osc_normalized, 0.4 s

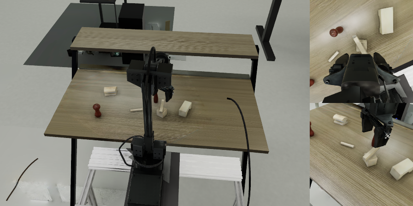R 252 -18 104, -1 0 -100, -52 -86 0, 49. Camera -513 -65 772, 73 7 -68, 9 -100 0

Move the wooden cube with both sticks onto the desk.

[0.004, -0.001, -0.001, 0.000, 0.000, 0.000, -1.00]
